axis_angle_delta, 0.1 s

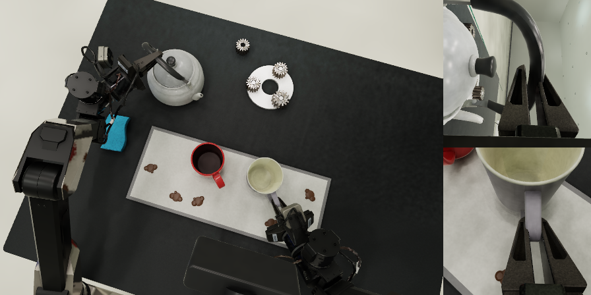R 330 -92 77, 63 52 -58, 64 -77 0, 12. L 584 301 167, 87 -49 -2, 3 0 100, 11. Camera 285 39 810, 19 6 -98, 29 -96 0

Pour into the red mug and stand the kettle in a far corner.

right position: 0.0 0.0 0.0; rotation: 0.90 -0.40 0.18 0.1; gripper: 0.0
left position: 0.0 0.0 0.3; rotation: 0.25 -0.96 0.10 0.6; gripper: 0.0
